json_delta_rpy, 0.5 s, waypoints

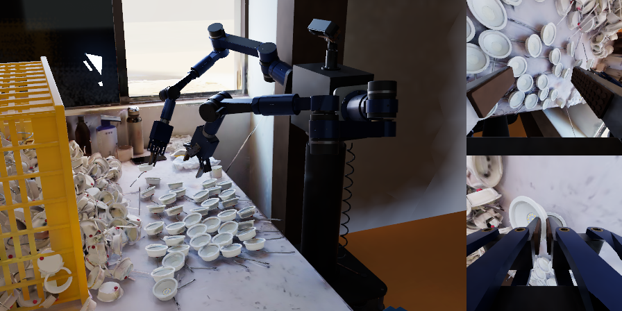R 587 -375 86, 41 36 -84, -86 -16 -48, 7. L 521 49 207, 20 -50 -84, 33 -78 54, 74. Camera 933 1618 845, -32 -88 -34, -94 34 0

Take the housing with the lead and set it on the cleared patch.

{"right": {"position": {"x": -26.5, "y": -136.1, "z": -2.6}, "rotation": {"roll": -0.6, "pitch": -1.1, "yaw": -16.7}, "grip": 0.05}, "left": {"rotation": {"roll": 0.0, "pitch": 0.0, "yaw": -0.1}, "grip": 1.00}}
